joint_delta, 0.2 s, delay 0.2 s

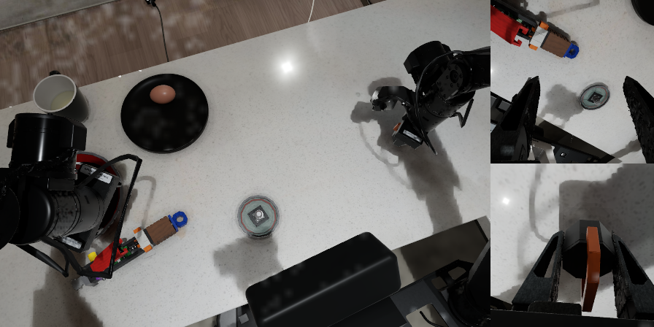R joints -10 102 -67 36 4 -43, 313 -382 43, 0 0 -100, 54 -84 0, 36. L joints -29 105 -123 79 12 -70, 360 199 221, 21 -8 -97, 67 -71 21, 66. Camera 186 51 718, 29 -13 -95, -41 -91 0

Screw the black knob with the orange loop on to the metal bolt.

R496498500497500497464 L500500500500500500501
